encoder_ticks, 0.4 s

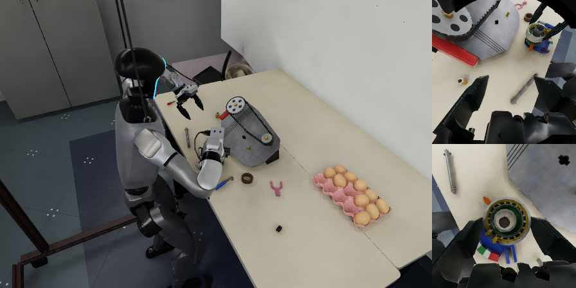R joints -52 -59 40 -31 76 59 -6, 248 -35 53, 30 58 -76, 88 -47 -2, 72. L joints -72 108 -84 -22 -70 4 -33, 239 179 108, 37 -64 -67, -86 -51 1, 81. Camera -68 -805 863, 28 68 -67, 93 -38 0
1453,1382,2508,1699,2909,2724,1981,72,1224,3277,1090,1792,1255,2094,1673,81

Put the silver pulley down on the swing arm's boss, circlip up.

1461,1385,2517,1706,2891,2716,1988,32,1224,3277,1090,1792,1255,2094,1673,81
